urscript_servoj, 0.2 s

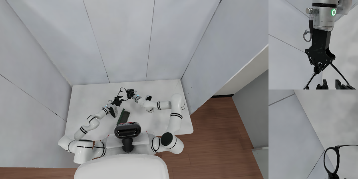R joints 69 78 -164 -100 2 41 239, 489 -7 242, 71 46 -54, -71 43 -56, 5. L joints -12 -94 120 112 148 30 -130, 424 50 249, 69 -60 -41, -59 -13 -80, 23. Camera -107 -34 1363, 48 -3 -88, -7 -100 -1
servoj([1.2066, 1.3597, -2.8656, -1.7420, 0.0428, 0.7102, 4.1785]) # right
rq_move(233) # right
servoj([-0.2168, -1.6407, 2.0951, 1.9595, 2.5913, 0.5228, -2.2678]) # left
rq_move(155) # left

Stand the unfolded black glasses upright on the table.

servoj([1.2102, 1.3580, -2.8631, -1.7408, 0.0699, 0.7048, 4.1646]) # right
rq_move(255) # right
servoj([-0.3687, -1.5906, 2.0587, 2.0404, 2.6385, 0.7636, -2.1858]) # left
rq_move(151) # left
